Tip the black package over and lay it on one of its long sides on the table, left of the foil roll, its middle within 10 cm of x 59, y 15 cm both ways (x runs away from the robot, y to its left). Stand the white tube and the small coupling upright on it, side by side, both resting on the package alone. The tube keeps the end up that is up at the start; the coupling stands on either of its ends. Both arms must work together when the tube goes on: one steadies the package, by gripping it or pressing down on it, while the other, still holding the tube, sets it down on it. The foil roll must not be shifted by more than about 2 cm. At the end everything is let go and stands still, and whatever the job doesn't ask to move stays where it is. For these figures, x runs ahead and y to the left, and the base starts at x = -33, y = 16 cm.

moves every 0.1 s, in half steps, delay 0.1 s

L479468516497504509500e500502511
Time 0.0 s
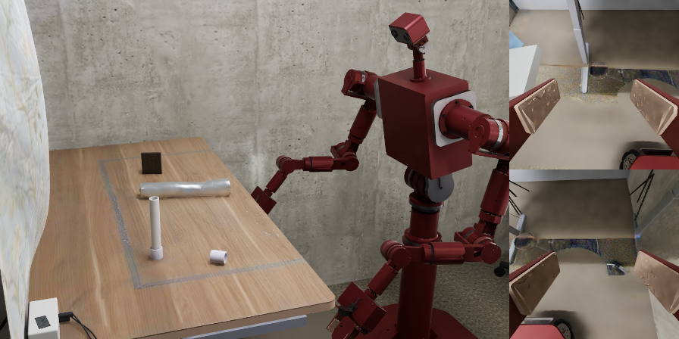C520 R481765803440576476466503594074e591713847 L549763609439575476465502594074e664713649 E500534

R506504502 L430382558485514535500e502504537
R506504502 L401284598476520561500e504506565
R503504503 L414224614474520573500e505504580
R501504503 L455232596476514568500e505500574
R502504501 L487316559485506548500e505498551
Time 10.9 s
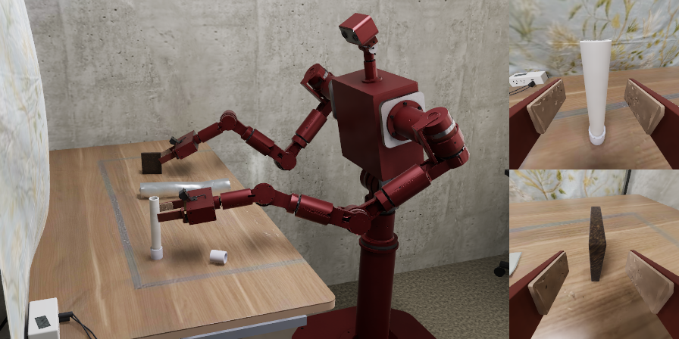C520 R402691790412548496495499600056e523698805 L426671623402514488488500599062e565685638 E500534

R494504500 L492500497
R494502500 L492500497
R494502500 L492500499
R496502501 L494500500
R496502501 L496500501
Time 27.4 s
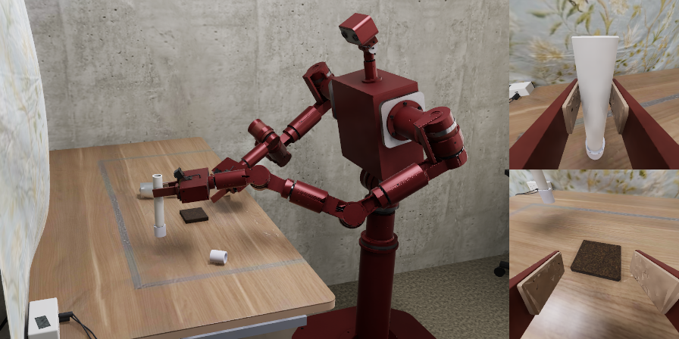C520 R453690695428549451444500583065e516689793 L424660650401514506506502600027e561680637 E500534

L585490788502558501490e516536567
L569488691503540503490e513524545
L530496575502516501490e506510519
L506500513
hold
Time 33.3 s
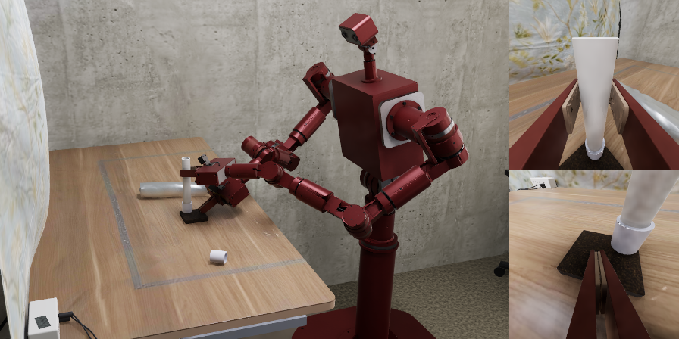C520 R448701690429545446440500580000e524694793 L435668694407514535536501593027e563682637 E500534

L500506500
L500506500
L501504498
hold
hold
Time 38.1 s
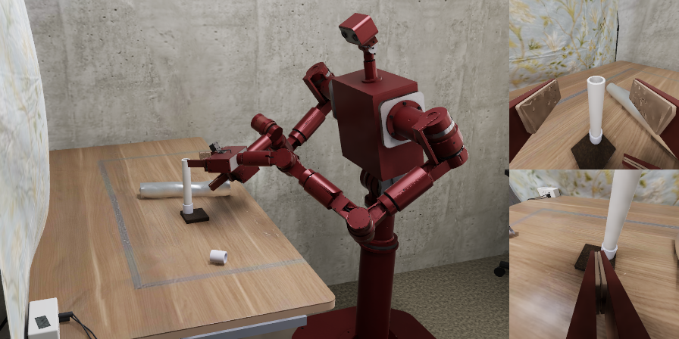C520 R457684698429547447440500580000e524692791 L444657690407514535536501593073e565681629 E500534

hold
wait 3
L498508480499498496500e503500492
L494530432496490488500e510500478
L496558373491482478500e520502461
L508584327488480468500e530502445
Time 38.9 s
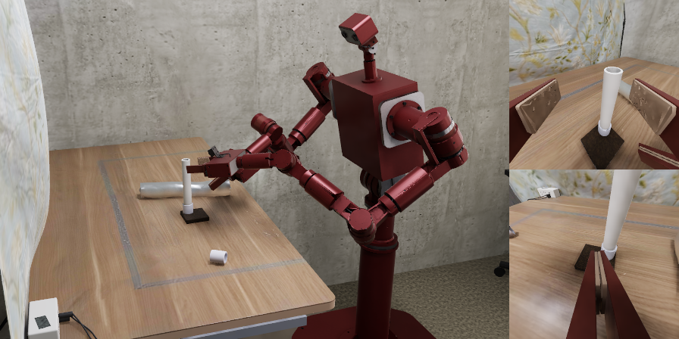C520 R457683698429547447440500580000e524692791 L444663676407523528529502596073e568681624 E500534

L532598303487480459500e541500434
L558600300486484455500e546496429
L583590315488492455500e551494429
L601576341494500457500e554492432
L607558372496508463500e554490438
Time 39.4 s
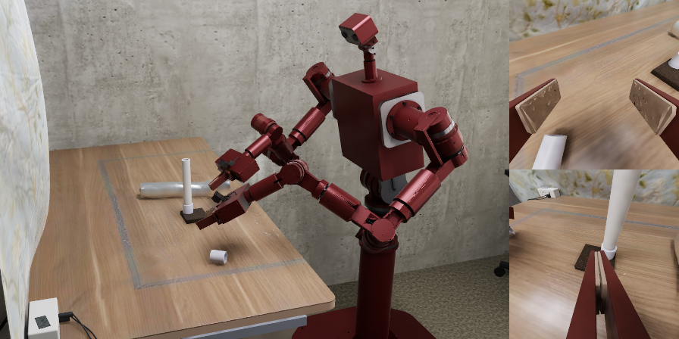C520 R457683698429547447440500580000e524692791 L461687627422560514521504598073e578680608 E500534

L600538404497510471500e548490449
L580522435500510481500e539492463
L551510465500506487500e522496480
L520504486e507498492
hold
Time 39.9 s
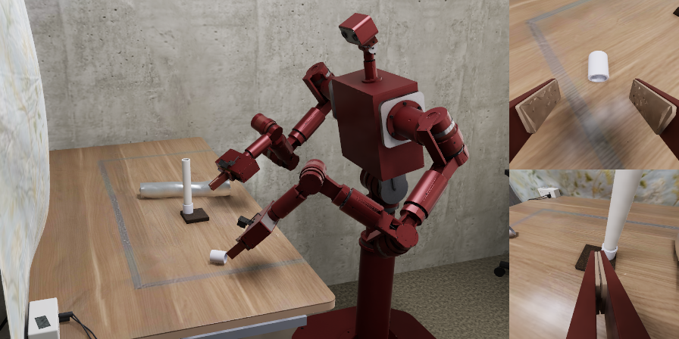C520 R457683697429547447440500580000e524692791 L479693611434573518527501596073e587678599 E500534

hold
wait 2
R500500500500500500540 L490504505500500500492
R500500500500500500540 L480510510502500501492
R500500500500500500540 L477512511
R500500500500500500534 L485508507
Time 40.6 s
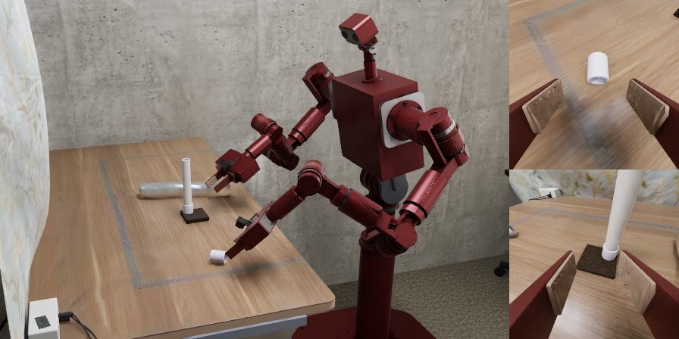C520 R457683697430547447440500580055e523692791 L476695612434572519527500596066e586678600 E500534

R500498500500500500519 L487508506
R500500500 L485512507
L485512507
L485510505
L487508506
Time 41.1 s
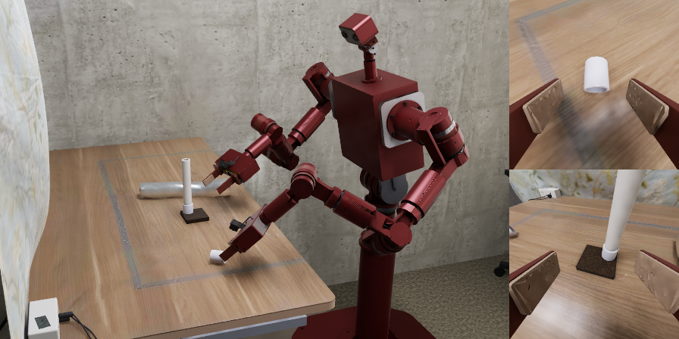C520 R457683697429547447440500580074e523692791 L472697614433572519527500596066e584679602 E500534

L489508507
L490508505
L490508503
L490506503
L492504504
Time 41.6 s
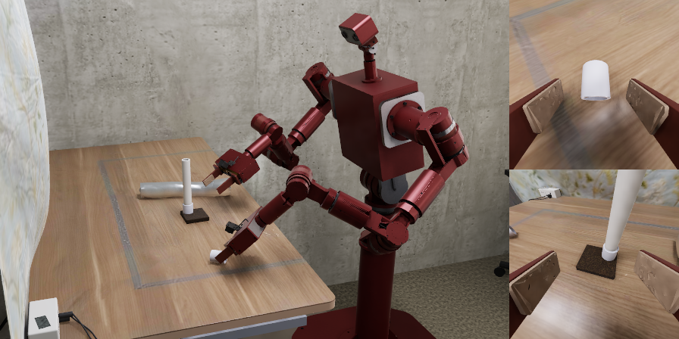C520 R457683697429547447440500580074e523692791 L469699615434572519527500596066e582679603 E500534

L495504502
L495506502
L496506501
L496504501
L495504502
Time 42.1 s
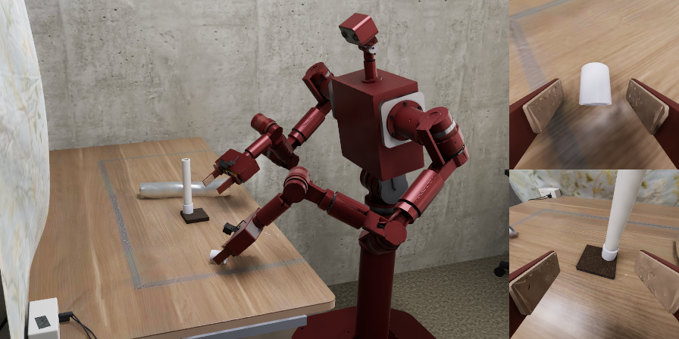C520 R457683697429547447440500580074e523692791 L468700615433572519527500596066e581679604 E500534

L495504502
L496504501
L497504501
L497504501
L496504501
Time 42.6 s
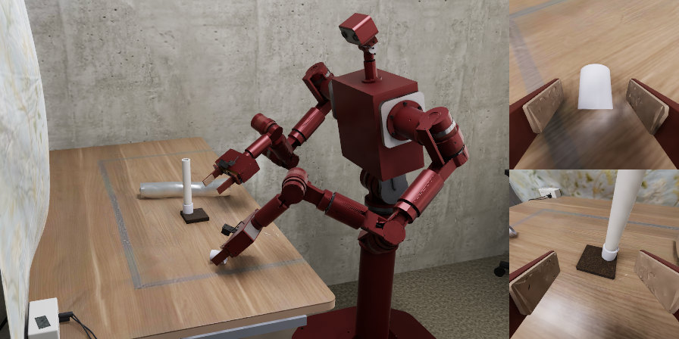C520 R457683697429547447440500580074e523692791 L467701616433572519527500596066e581679605 E500534

L496504501
L497504501
L497504501
L497502501
L497502501
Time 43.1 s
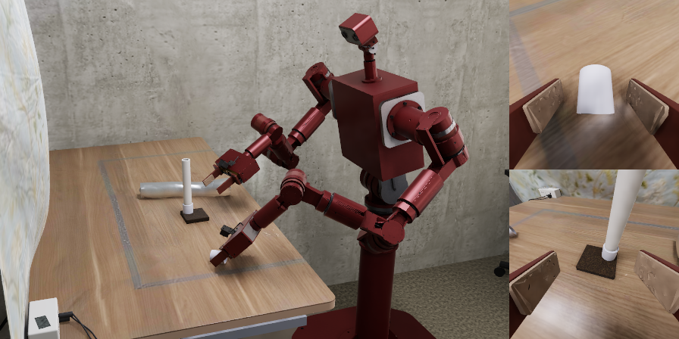C520 R457683697429547447440500580074e523692791 L466702616433572519527500596066e580679605 E500534

L497502501
hold
hold
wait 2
L500502500499500502460
L500500500499500502460
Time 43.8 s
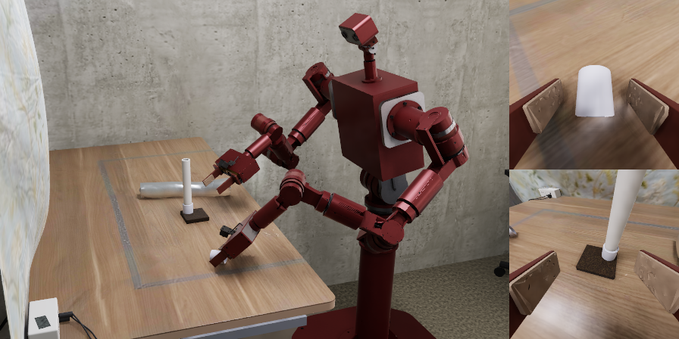C520 R457683697429547447440500580074e523692791 L466702616433572519527500596041e580679605 E500534

L500502500500500500460
L500500500500500500467
L500500500500500500467
L500500500500500500467
L500488500
L500476500
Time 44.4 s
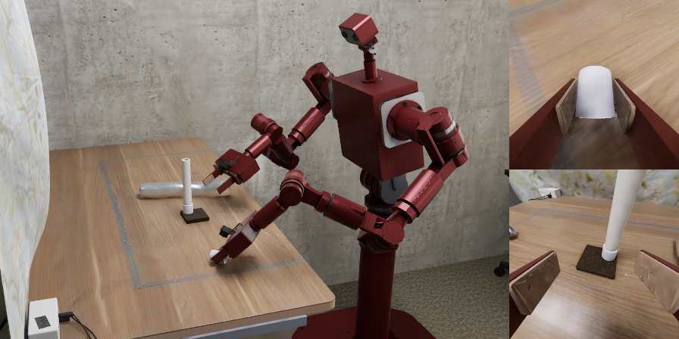C520 R457683697429547447440500580074e523692791 L466702616433572519527500596033e580679605 E500534

L500472500
L500476500
L498474499
L498472499
L500470500
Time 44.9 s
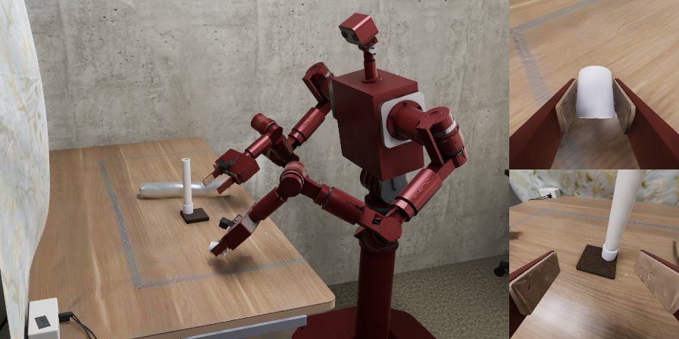C520 R457683697429547447440500580074e523692791 L465695617433572519528501596033e578676605 E500534

L500480500
L500492500528470493490
L500498500557440484490
L500500500562434482490
L499500502564432483490
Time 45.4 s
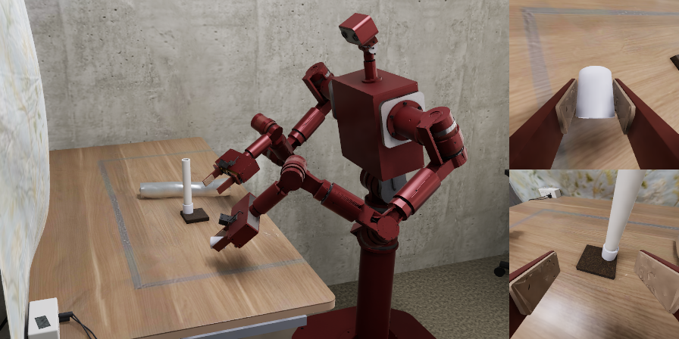C520 R457683697429547447440500580074e523692791 L466692616433572518491468594033e576677607 E500534

L499500502564432483490
L499500502562434482490
L499500502564432483490
L499502502564432483490
L499502502564434483490
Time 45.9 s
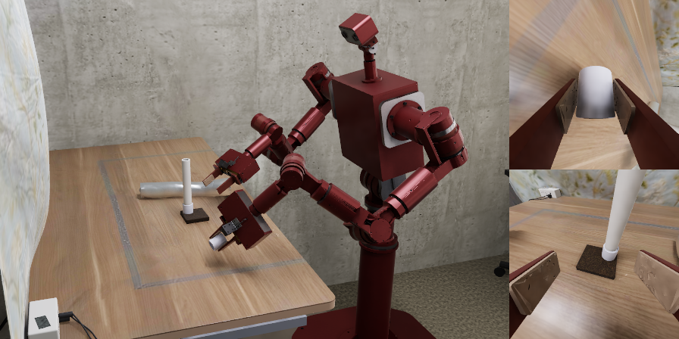C520 R457683697429547447440500580074e523692791 L466692616432572518436431534033e573680615 E500534

L501500503564434483490
L502500501564432481490
L500500500563432480490
L499500502534464489490
L499500502507494498490
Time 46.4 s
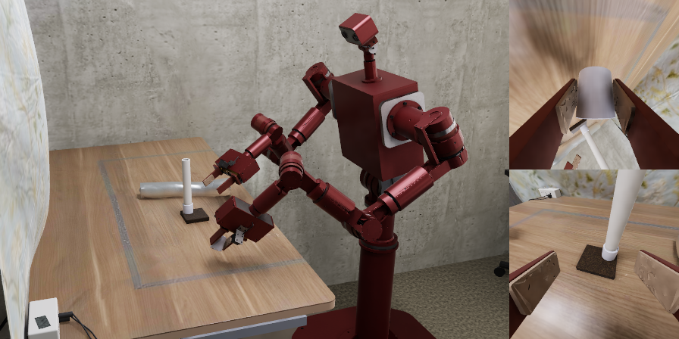C520 R457683697429547447440500580074e523692791 L466693616433572518428444459033e569682622 E500534

hold
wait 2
L489500524504502499490e494496504
L468504584517506493490e476482515
L449504654533512486490e456462527
L444502701544514478490e441446538
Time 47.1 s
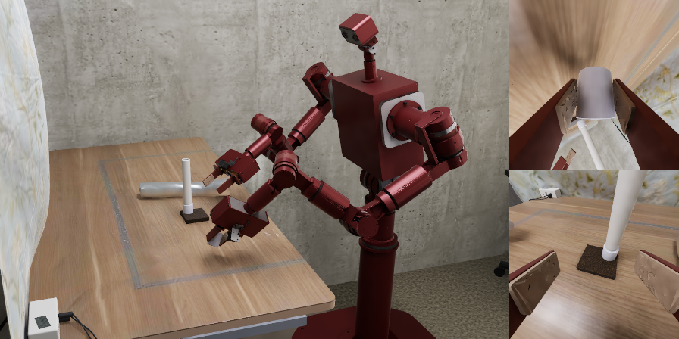C520 R457683697430547447440500580074e523692791 L460694633438573530424453455033e564678626 E500534

L454500713547510470490e437434545
L467496701544504467490e442430549
L479494669538498467490e451434548
L487492623527496472490e462444540
L494492570517496483490e479464524
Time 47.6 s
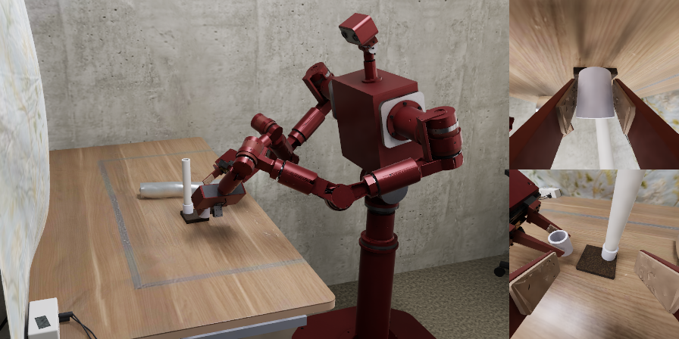C520 R457683697429547447440500580074e523692791 L452694681460570559415496447033e551664635 E500534

L498494525506498494490e493488508
hold
hold
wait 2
L497506503
L492510506
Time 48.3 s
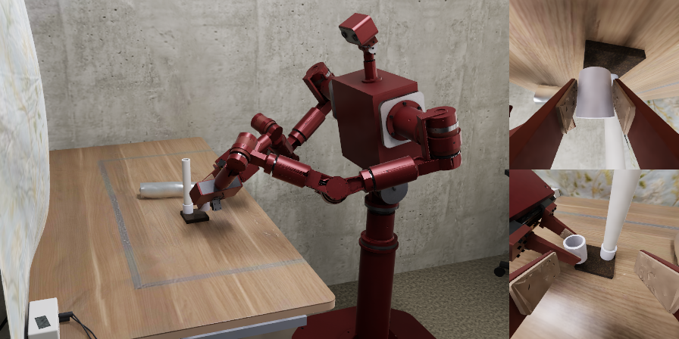C520 R457683698429547447440500580074e524692791 L451694685461570561416500446033e548660639 E500534

L492510506
L494508506
L494508504
L494506504
L494506504
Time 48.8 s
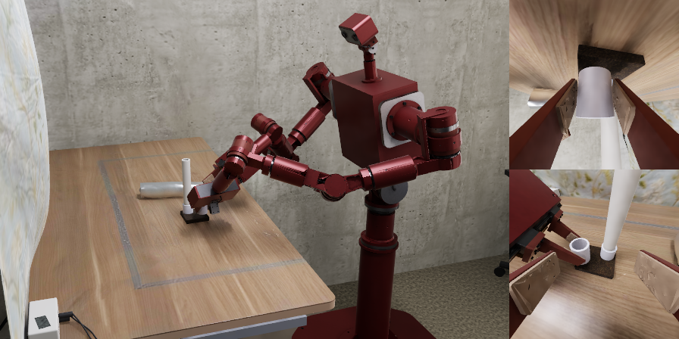C520 R457683698429547447440500580074e524692791 L449696685461570560416500446033e548659640 E500534

L497504503
L497504501e501492490
L497506501e501492490
L498506499
L498506499
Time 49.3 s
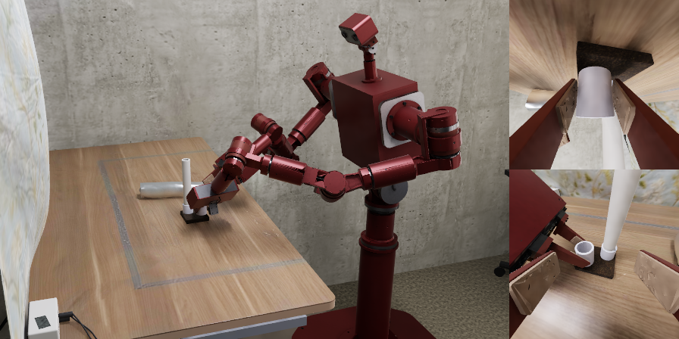C520 R457683698429547447440500580074e524692791 L449697687462570561416500446033e547657640 E500534

L499506502
L499504502
L497504501
L497504501
L499504502
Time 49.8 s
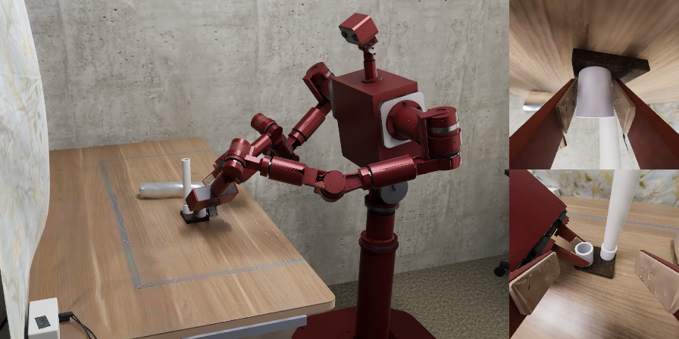C520 R457683698429547447440500580074e524692791 L448699686461570560416500446033e547657641 E500534

L500506500
L498506499
L498506499e501492492
L499504502e501494490
L500506500
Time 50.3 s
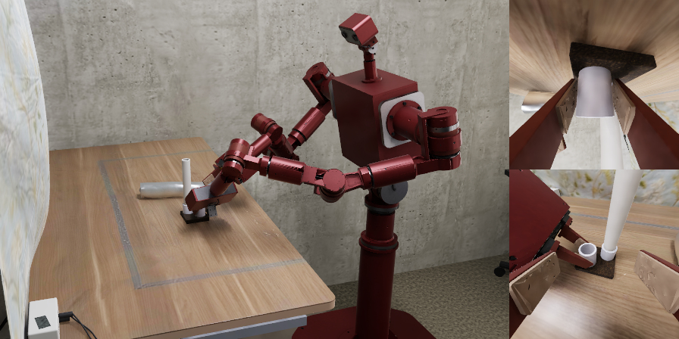C520 R457683698429547447440500580074e524692791 L448699688461569561416500446033e547656641 E500534

L500504500
hold
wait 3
L501502498500500500523
L501500498500500500523
L500500500500500500514
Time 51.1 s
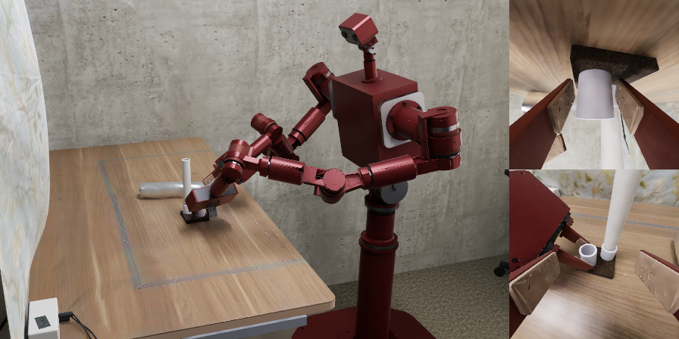C520 R457683698429547447440500580074e524692791 L448700688461569561416500446056e547656640 E500534

hold
L505488493
L508480488
L508478484
L508476484
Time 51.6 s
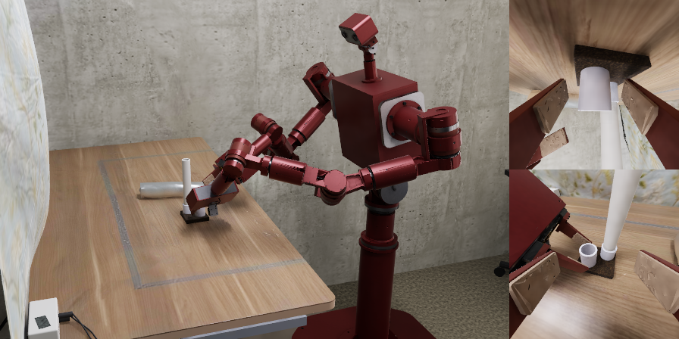C520 R457683698429547447440500580074e524692791 L449697686461569561415500447056e548656637 E500534

L508476484
L509478486
L509478486e506492470
L509476486e506488472
L508476484
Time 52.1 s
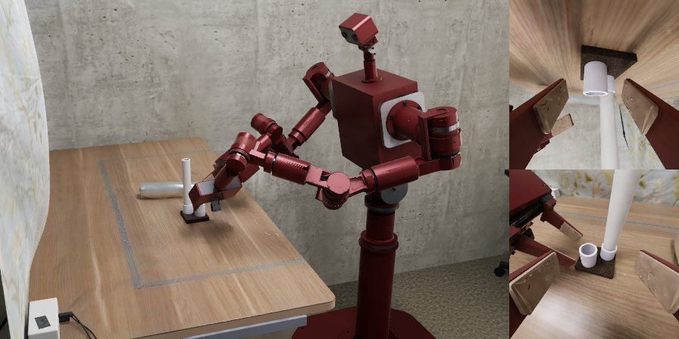C520 R457683698429547447440500580074e524692791 L452691682461570561415500447056e549656632 E500534

L508476484
L507478486
L505488493
hold
hold
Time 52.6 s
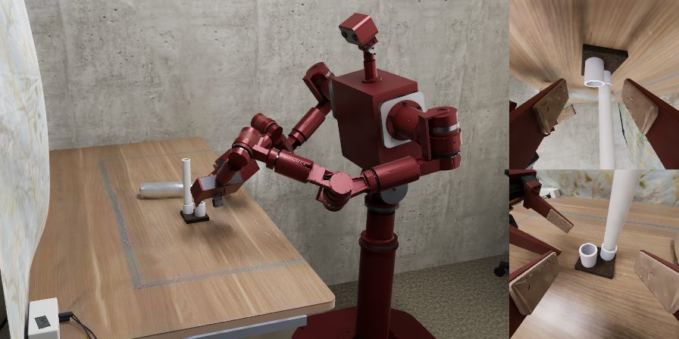C520 R457683698429547447440500580074e524692791 L453688679461570560415499447056e550655629 E500534

hold
hold
hold
hold
hold
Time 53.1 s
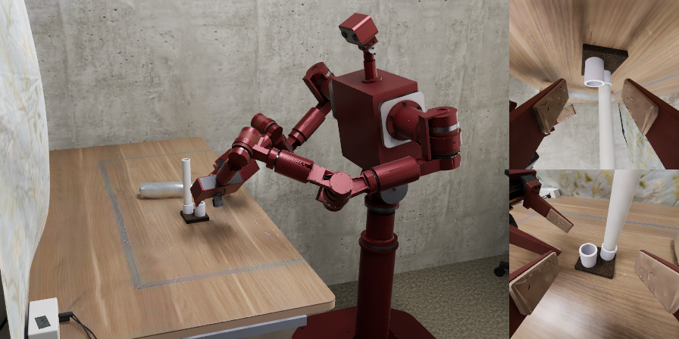C520 R457683698429547447440500580074e524692791 L453688679461570560415499447056e550655629 E500534

hold
hold
hold
hold
hold
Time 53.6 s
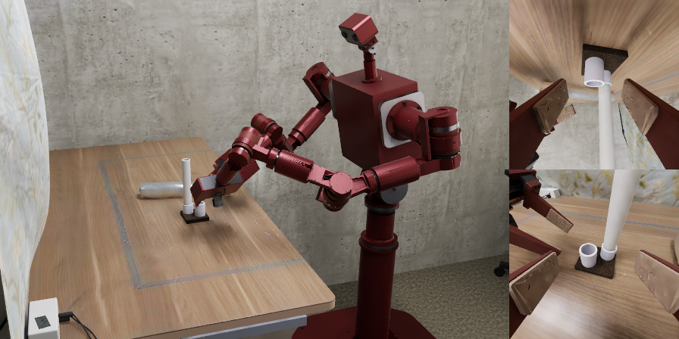C520 R457683698429547447440500580074e524692791 L453688679461570560415499447056e550655629 E500534

hold
hold
hold
hold
hold
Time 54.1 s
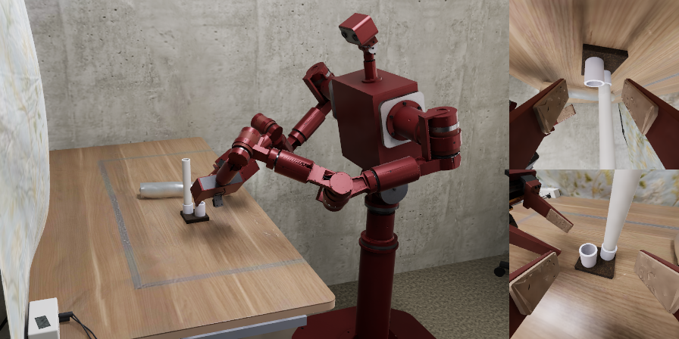C520 R457683698429547447440500580074e524692791 L453688679461570560415499447056e550655629 E500534

done
